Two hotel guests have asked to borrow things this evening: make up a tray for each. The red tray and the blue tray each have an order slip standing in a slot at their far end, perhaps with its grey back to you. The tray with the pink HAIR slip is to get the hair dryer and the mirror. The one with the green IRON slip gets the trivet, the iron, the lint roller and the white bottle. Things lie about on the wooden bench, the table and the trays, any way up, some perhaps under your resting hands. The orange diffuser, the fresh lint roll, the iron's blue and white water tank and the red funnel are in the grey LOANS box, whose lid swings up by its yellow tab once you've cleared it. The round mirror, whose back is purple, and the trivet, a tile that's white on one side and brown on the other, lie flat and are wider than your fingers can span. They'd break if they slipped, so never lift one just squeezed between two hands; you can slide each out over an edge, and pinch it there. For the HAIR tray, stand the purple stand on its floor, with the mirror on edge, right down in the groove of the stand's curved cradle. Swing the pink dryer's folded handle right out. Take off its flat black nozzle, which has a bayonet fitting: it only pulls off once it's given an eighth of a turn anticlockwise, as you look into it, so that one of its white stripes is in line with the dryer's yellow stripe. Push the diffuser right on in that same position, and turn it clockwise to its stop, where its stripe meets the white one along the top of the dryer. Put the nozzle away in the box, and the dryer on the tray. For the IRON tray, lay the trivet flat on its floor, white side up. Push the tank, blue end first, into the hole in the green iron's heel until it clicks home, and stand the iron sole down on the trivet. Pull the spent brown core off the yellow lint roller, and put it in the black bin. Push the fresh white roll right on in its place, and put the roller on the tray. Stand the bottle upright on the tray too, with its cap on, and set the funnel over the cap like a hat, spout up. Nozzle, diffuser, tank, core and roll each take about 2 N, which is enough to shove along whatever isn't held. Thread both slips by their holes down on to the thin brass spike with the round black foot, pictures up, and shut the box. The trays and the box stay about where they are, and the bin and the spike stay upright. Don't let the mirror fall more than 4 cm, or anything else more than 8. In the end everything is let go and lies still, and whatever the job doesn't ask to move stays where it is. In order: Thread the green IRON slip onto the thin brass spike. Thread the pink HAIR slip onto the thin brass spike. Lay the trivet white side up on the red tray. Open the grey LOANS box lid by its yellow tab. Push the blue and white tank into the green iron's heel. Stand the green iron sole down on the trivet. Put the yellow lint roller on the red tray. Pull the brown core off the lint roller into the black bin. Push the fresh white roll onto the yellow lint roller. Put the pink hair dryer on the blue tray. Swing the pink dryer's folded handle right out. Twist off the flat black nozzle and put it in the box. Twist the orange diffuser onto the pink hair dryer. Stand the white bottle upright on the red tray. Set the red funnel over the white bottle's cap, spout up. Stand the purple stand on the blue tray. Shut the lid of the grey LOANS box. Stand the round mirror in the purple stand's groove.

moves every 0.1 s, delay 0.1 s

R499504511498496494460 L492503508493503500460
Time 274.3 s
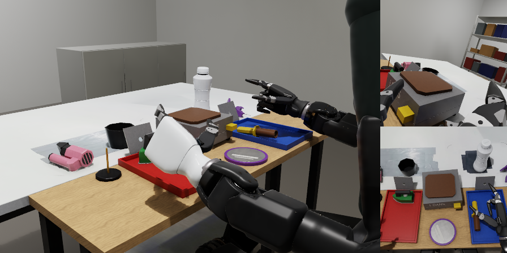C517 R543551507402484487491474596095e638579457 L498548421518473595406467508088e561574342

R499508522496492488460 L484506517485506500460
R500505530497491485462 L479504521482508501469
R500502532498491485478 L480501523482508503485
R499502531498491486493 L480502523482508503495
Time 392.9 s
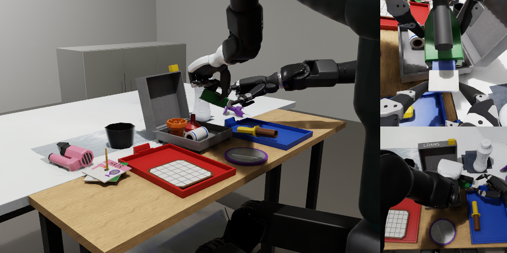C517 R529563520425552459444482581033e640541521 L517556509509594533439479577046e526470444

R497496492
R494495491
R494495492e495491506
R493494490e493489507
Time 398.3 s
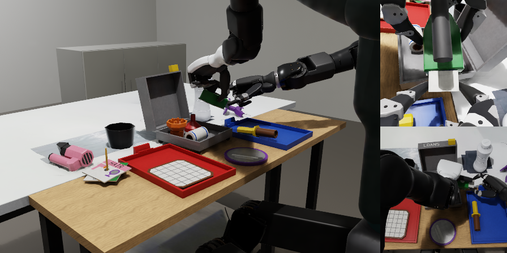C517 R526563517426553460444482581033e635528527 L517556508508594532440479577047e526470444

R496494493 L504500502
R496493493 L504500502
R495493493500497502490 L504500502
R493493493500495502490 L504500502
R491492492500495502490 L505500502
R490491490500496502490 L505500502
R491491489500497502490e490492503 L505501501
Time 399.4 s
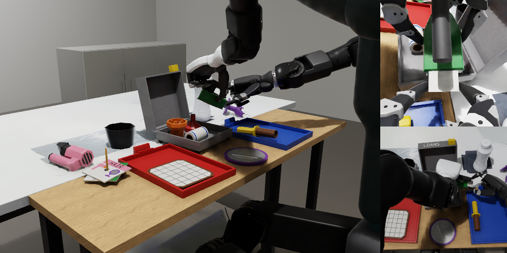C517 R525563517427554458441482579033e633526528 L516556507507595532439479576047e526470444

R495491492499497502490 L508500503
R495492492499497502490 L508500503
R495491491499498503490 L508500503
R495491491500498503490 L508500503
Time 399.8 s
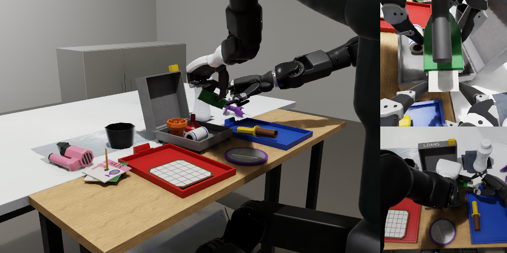C517 R525563517427554458441482579033e633526528 L516556507507594532439479576047e526470444

R495492491500498502490 L508500503
R495492491499497502490 L509501503
R495492491499497502490 L509501503500502498490
R495492491499497503490 L508501503
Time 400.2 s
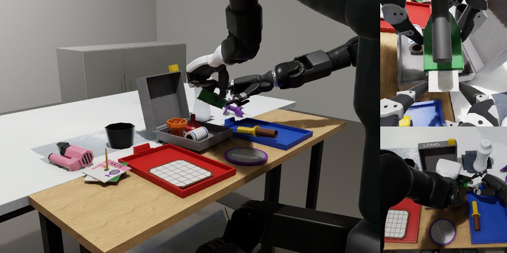C517 R525563517427554458442482579033e633526528 L516556508507594532439479576047e526470444

R495492491499498503490 L508500503
R495492491499498502490 L508501502
R495492491499497502490 L509501502
R497493492499497502521 L509501502
R499494495500497503521 L509501502
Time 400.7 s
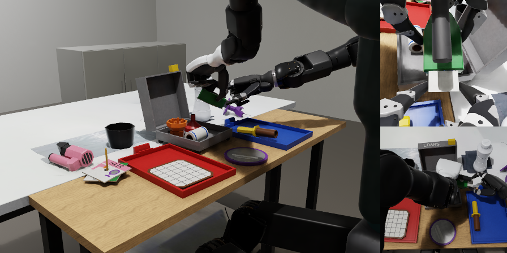C517 R525563517427554458442482579033e633526528 L516556508507595532439479576047e526470444

R501495497500498503516 L508501502
R503500503500500501505 L504501500
R503500504e501493503 L503501500
R502500503e500493503
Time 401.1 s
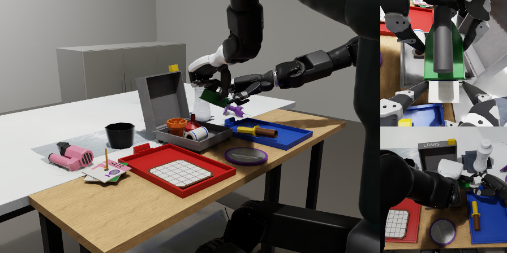C517 R525562516427551456440482578042e633526528 L518556508509594532440479577047e526470444

R500498503
R500499503
R500499503
R500499503
R500499503
R500500502
R500500502
hold
R511501510 L491495489500501499490
R522502519 L483489478
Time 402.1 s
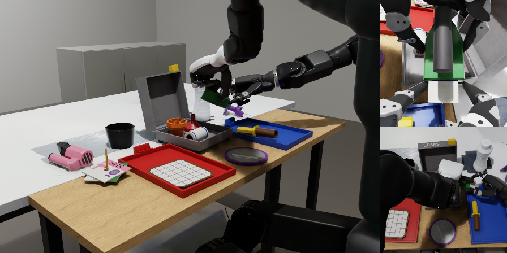C517 R526561516427551455439481577042e634524529 L519556508510594532441480578047e526469444

R524506518504499499500 L479489468500502497490
R522512517508499499500 L476492461499503496490e476480475
R520514514508499499500 L476496456497502494490e473483471
R514512507504499498500 L479495473
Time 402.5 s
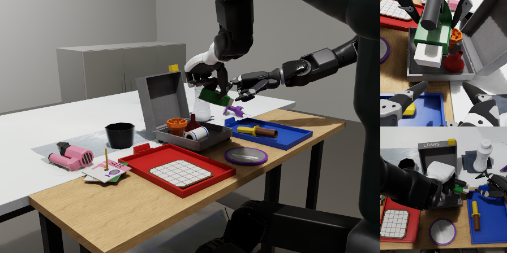C517 R532560519428551454436475572043e639522529 L516553497520593531446484583047e519464437

R510512504505498498500 L480496475500500498490
R508510502509496499500 L482499468499503496490
R509510501510495499500 L479501460499503494490
R507508503506497499500 L479502470499500497490e467504466
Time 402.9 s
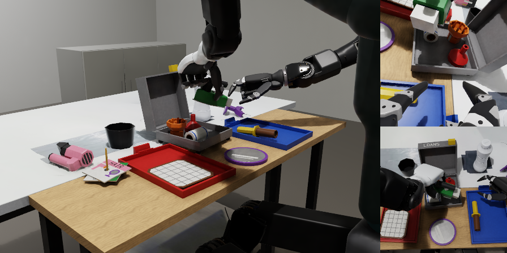C517 R535562519430556455432468566043e641522529 L513551488528591530452486587047e510461428

R507508503507497500500 L480505470498499497490e465509463
R507509501510495500500 L483508465498501494490
R508509501510494500500 L479509458498501493490
R506506504506497500500 L482507470498500496490e474511462
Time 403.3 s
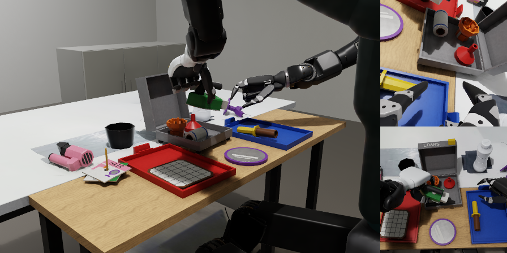C517 R537564518433560456427460556043e641521530 L508551477535590527457489590047e499462414

R505506504507497500500 L482509470498500496490e473516458
R506507502510495500500 L484510466500501494490
R507507501510495500500 L480513458498501493490
R505506503507498500500 L484511469497500496490e483516461
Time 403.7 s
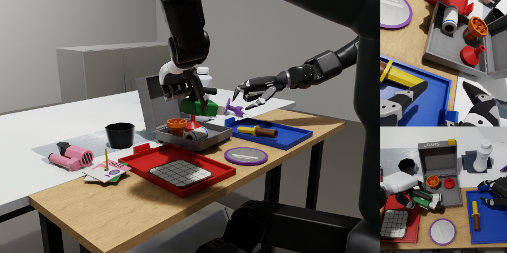C517 R538566517436564458424453545043e641521530 L505553466543587524463493592047e490466400

R505506503507497500500 L483512471498499496490e483520458
R506507501509495500500 L483513468500501494490
R507507501510495500500e504503499 L481517459498501493490
R505505502507497500500e504503499 L484514470497499496490e491518465
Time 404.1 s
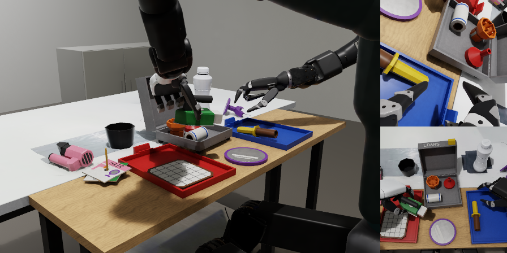C517 R540567516438568461422447533043e641520530 L501556455551584521469496595047e485472386

R506506502506497500500 L485516472497499496490e492522465
R508510500509495500500 L486517469499501495490
R508510500510495500500 L482523461498501494490
R506507501506497500500 L486519471497499496490
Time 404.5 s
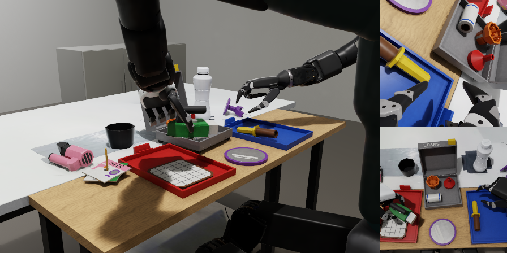C517 R541567515439571464421442521043e642520530 L497561445557580517474498597047e482479375

R506507500508496500500 L489526478497498498490e497524482
R508509499512493500500 L493532481498500498490e496531486
R507507500510495500500 L494530482498498496490
R506506500511494501500 L496520486497498498490
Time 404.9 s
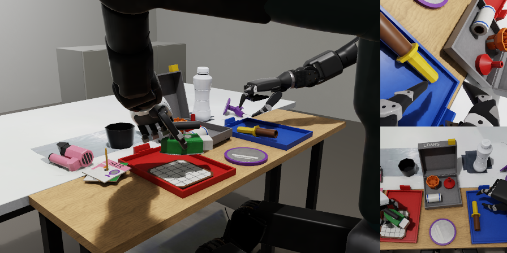C517 R543570513442575468420440506043e642519530 L494569438560579515477500597047e481486370

R508508498515491502500 L497509494
R509508496516491502500 L498503498
R509507495515491501500 L497502498e500506492
R508507496515490501500e496488503 L498502498e500507490
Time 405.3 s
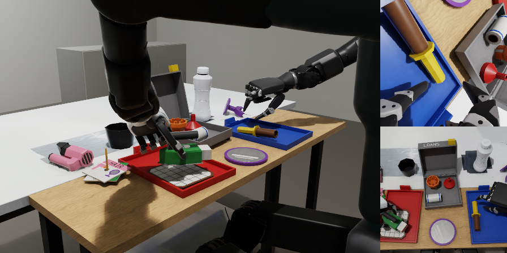C517 R546573511443579476423439483043e642518530 L494572436561578514477501597047e481489369

R507507498516490502500e495487503 L497504496499497500490
R505505499517490503500 L497505494
R503503499515491503500 L499502497
R503503500509495501500
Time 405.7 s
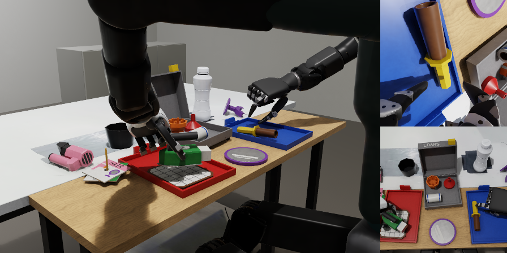C517 R549576509444582485429444458043e640514531 L493573436561578514475502597047e481490367

R500504500503499501500
R498507502
R498510501e493500500 Le500506493
R498511500e491499500 Le500507492
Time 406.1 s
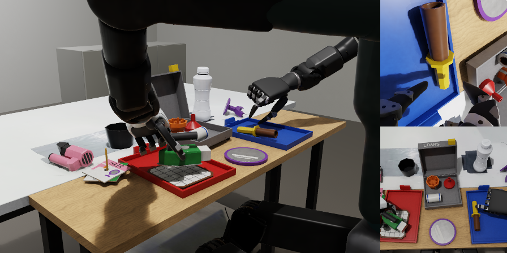C517 R549577509444582487431445453043e640514531 L493572436560578514475502597047e481491367

R497507500
R496501502
R498501503
R499502503
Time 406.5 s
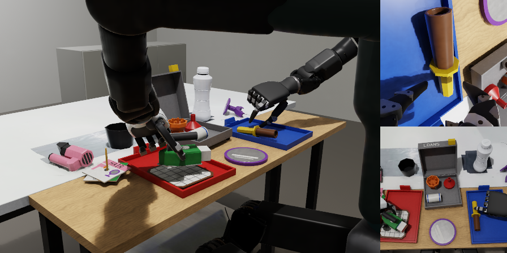C517 R549579508445582487431446452043e637514532 L493573436561578515475502597047e481492365

R499502503
R500501501
hold
hold
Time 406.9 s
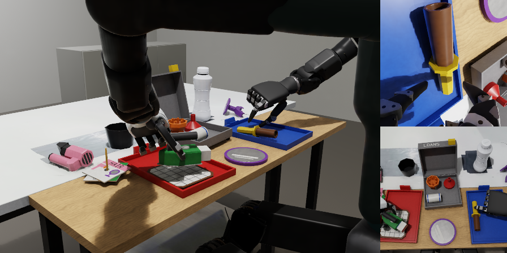C517 R548579508444582488431445452043e637514532 L493572436561578515475502597047e481492365

hold
hold
R497505500500501500491 L499504500502500500490
R494509499500501500491 L498508500504500500490
R493511498 L498510500504499499490
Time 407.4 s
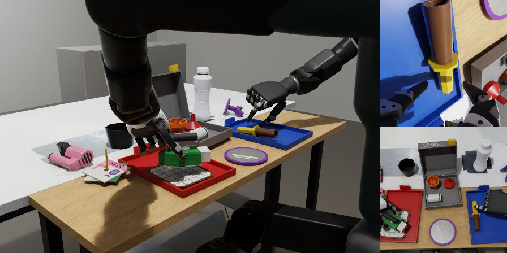C517 R547579509443582488431445453042e637514531 L493573435560579515475500597047e481493365

R496508497 L500506500
R497506497 L501505501
R497506498 L502504503e500511497
R496508498 L502505503e500512497
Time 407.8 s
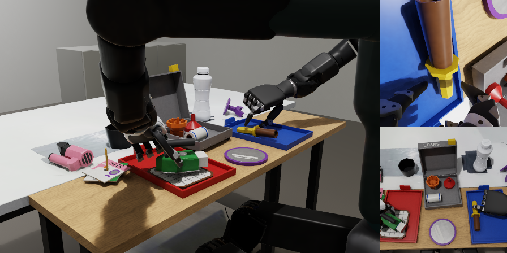C517 R545582508443581488431445453040e635516531 L492576435560578518474498596047e481496364

R497507498 L501505501
R499504498e494498500 L500507499
R501502499e495496501 L501507501
R501502499 L502505502
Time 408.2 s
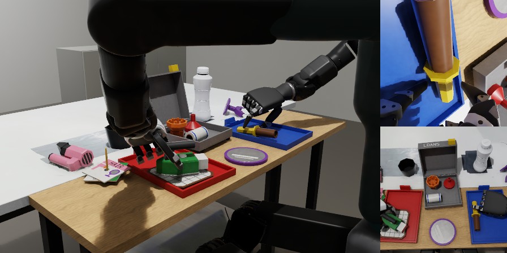C517 R544583508442581488431444454040e633517531 L492578435560578518474498596047e481498363

R501502499 L501502503
R501502499 L500500503
L501500502
hold
hold
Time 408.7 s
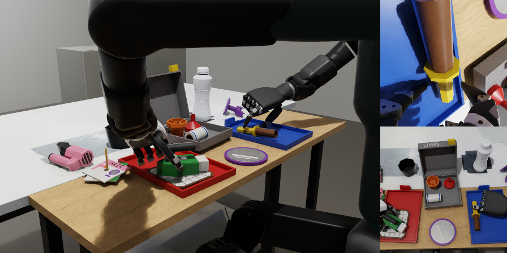C517 R544583508443581488431444454040e633517531 L492578435560578518474498596047e481499363

hold
hold
hold
hold
R500500500500500499463 L500501500501500500520
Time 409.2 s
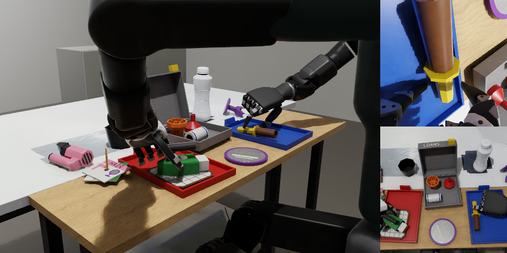C517 R544583508443581488431445453040e632517531 L492578435560578518474498596047e481499364

R500500500500500499463 L500502500501500500520
R500499501500500500486 L500502499500500500515
R500499501500500500486 L500501500500500500505
R500499500500500500486
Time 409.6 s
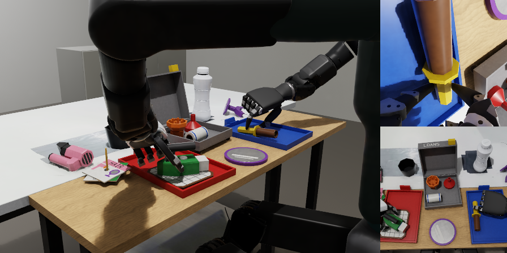C517 R544584508443582488431445453019e632516531 L492579435560577519474497596055e481500364

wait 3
R500486500 L492491497
R500472500 L485480495
R496469499497502500490 L486469499501500500500
R491473500494505499490 L489462505503500501500
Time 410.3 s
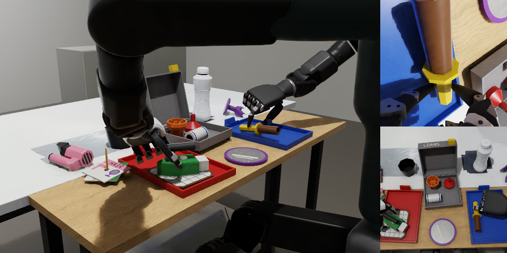C517 R545580507446583487429446455019e633514531 L491575434562577518475498597056e481498362

R491482499494504499490 L494466507503501501500e503489487
R493487497492504498490 L503468511505501500500e503494488
R494490497490505497490 L509468516507500499500
R494491498491505497490 L512474514505501498500
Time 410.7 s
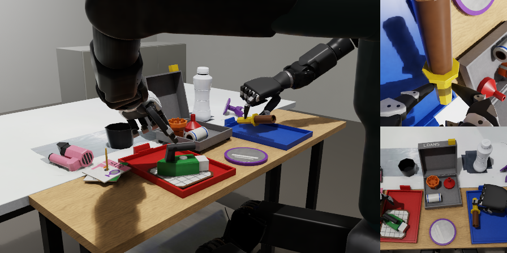C517 R543575507448584482423445467019e633511532 L490562439562575522476491597056e482493359

R493491498491505497490 L513475517506501499500
R493491497490506497490 L515473521508502499500e500501499
R493491497491506497490 L516474521508502498500e500504499
R492492497491505497490 L517479521507501498500
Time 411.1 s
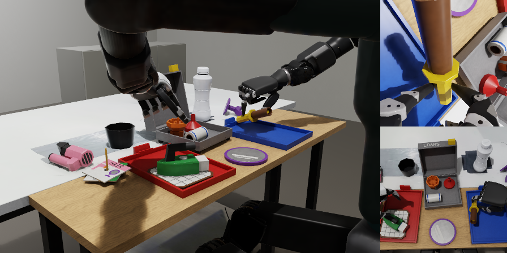C517 R542573506452584475417447482019e633510532 L495551446564572529478482596056e482492359

R491491496490505497490 L520484520507501498500
R491491496490505498490 L521483522508502498500
R491492496490506497490 L521483524508503498500
R491493496490506497490e493497500 L522484526509503498500e498515513
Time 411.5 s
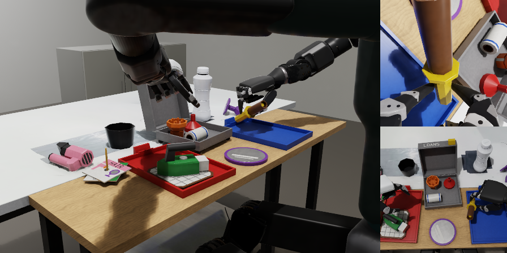C517 R540570505454582466413451497019e631510532 L502545454566567535479473594056e481494362

R491492496491505497490 L522485526509502498500e498517513
R490491498491506497490 L524490525508502497500
R490492498491506497490 L525494525508503497500
R492493497492506497490 L524494525509503497500
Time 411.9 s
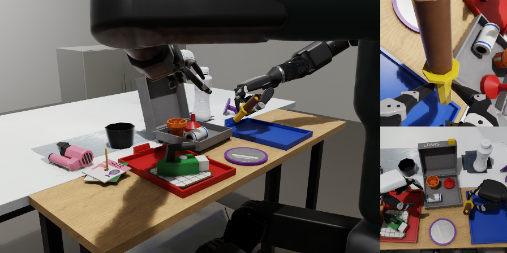C517 R537569503457579458410457512019e630510532 L510539465568560541480461590056e480499368

R491492498491506497490 L524496527509503497500
R491492497490506497490 L524500527509503498500
R491493497492505498490 L523502525508502498500e504529522
R494495498495503499490 L515502516504501498500e503523513
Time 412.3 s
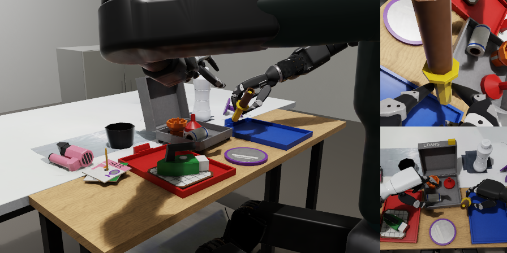C517 R535567502457576451410465526019e628510532 L519537475571553546483449584056e481506377

R496496499 L511507511503501498500
R497497500 L509511510503501499500
R497497501 L509511510503501498500
R497497501 L508508509
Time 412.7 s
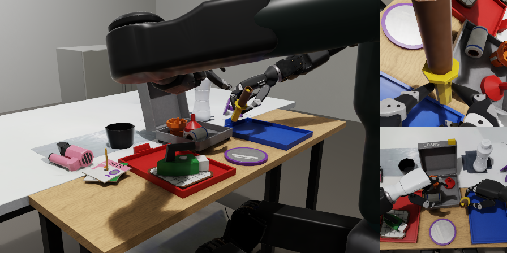C517 R534566502457575449410467528019e628510532 L523539480572549548483445582056e482513382

R497497501 L507506507501501499500
R498498500 L506505506502500499500
R499498500 L505505505502500499500
L505505505
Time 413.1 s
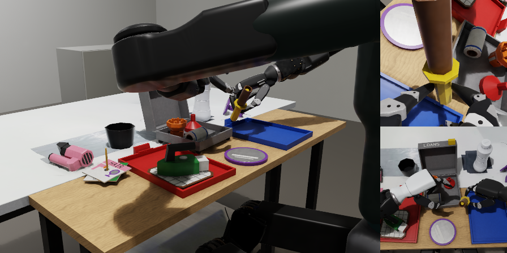C517 R534566502457575449410467528019e628510532 L525541483573547549483443580056e483517385

Re503505499 L504504505501501500500
Re503505499 L504503504
R501502500 L502502502e502508501
R503505500 Le502506499
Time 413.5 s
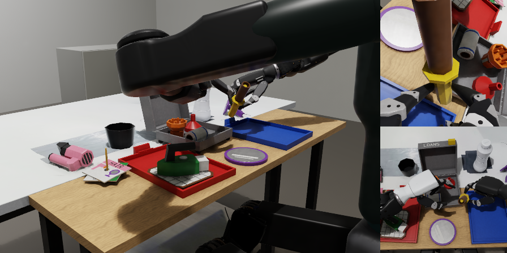C517 R533564502455574449411466528019e628511532 L527543485574546549483441579056e484519387

R501502500 L501502499
L501502499
hold
hold
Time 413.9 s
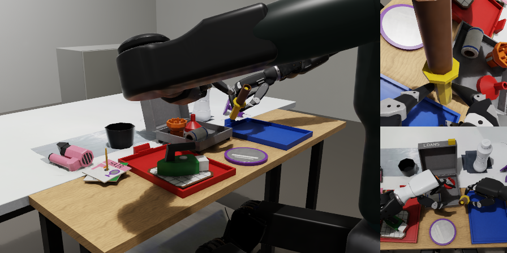C517 R533565502456574449410466528019e628511532 L527543485574546550483441579056e484520386

hold
hold
hold
L508504504501499499483
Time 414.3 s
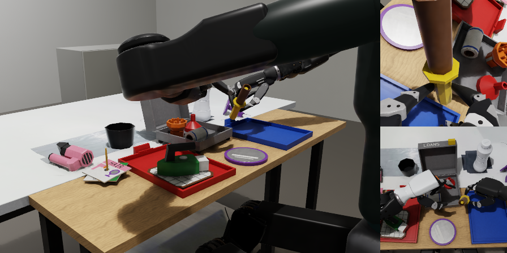C517 R533565502456574449410466528019e628511532 L527543485574546549483442580056e484520387

L515507508501499499483
L517507508500500499493
L514505507
L511505506
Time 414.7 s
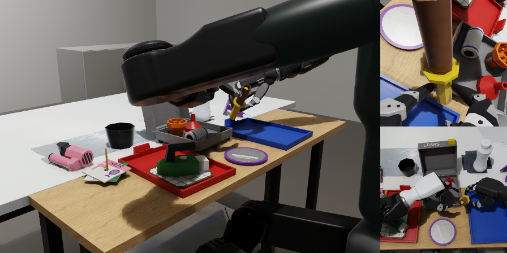C517 R533565502456574449410466528019e628511532 L531545487574546550483442579045e485523390

L509504505
L507504504
L506504504
L506504505
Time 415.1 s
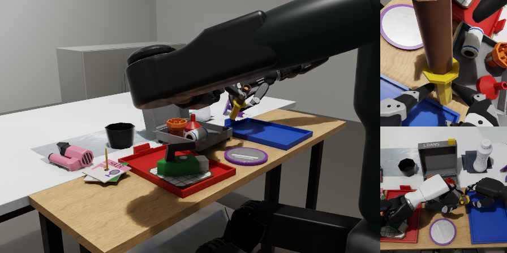C517 R533565502456574449410466528019e628511532 L535546489574546549483442579045e487525392

L506504505
L504503504
L502502502
hold
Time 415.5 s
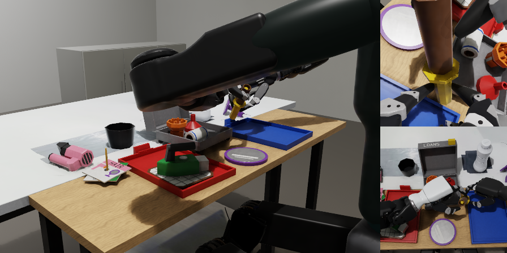C517 R533565502456574449410466528019e628511532 L537548490574545549483442579045e488526394

hold
hold
hold
hold
